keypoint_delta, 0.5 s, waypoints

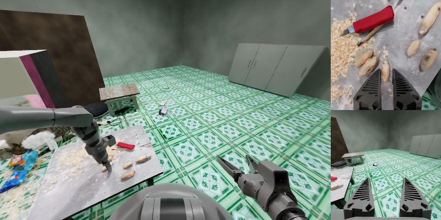R 297 450 306, 0 37 93, 100 0 0, 119. L -355 673 393, -2 100 3, 81 3 -59, 43. Base. Camera 689, 0 54 84, 100 0 0

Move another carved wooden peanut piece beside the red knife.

R500500500 L500497505484500514516500492 B500500500
